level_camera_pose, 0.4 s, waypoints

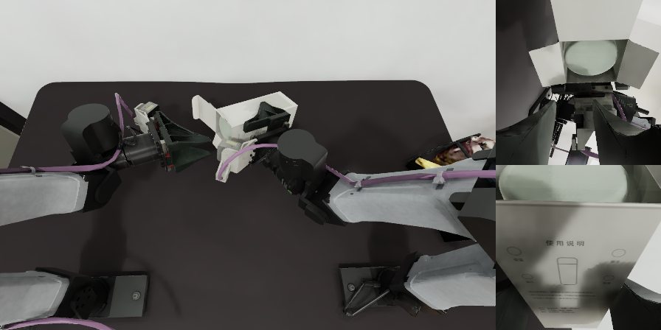R 38 444 306, -52 23 82, 9 -94 32, 66. L -85 426 225, 88 22 43, 10 -95 29, 37. Camera 557, 2 92 39, 100 -2 0
R509611327448523582509406532066 L479607306588522543510405529037

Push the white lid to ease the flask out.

R511605325457530585491405529061 L478606307587522543510405529036
